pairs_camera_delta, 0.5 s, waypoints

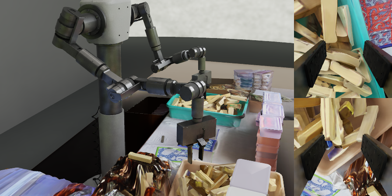R 203 253 1370, 1 94 35, -88 18 -45, 47. L 366 2 2172, 6 96 29, -67 25 -70, 49. Base. Camera 910, 0 -94 -34

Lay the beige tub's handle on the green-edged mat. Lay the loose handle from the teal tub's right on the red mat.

R: position x=+1 y=+0 z=-1 rotation rx=-0.1 ry=-0.2 rz=-0.6 grip=-1 | L: position x=+1 y=+0 z=+0 rotation rx=-0.1 ry=-0.1 rz=-0.2 grip=+1 | base forward=+24 left=+2 turn_left=+0.0
